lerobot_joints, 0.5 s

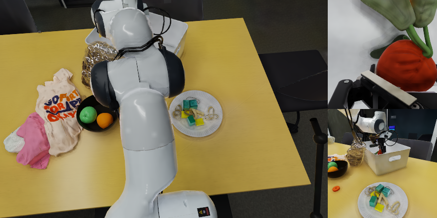R joints -3 50 3 -68 2 128 41, 808 3 58, 18 6 -98, 68 72 16, 86. Camera -7 -8 820, 47 -9 -88, -19 -98 0
{"j1.pos": -2.5, "j2.pos": 49.6, "j3.pos": 2.9, "j4.pos": -67.6, "j5.pos": 2.2, "j6.pos": 128.3, "j7.pos": 41.2, "grip.pos": 99}

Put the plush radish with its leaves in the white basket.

{"j1.pos": -2.3, "j2.pos": 48.6, "j3.pos": 2.6, "j4.pos": -69.5, "j5.pos": 2.2, "j6.pos": 129.6, "j7.pos": 41.8, "grip.pos": 100}
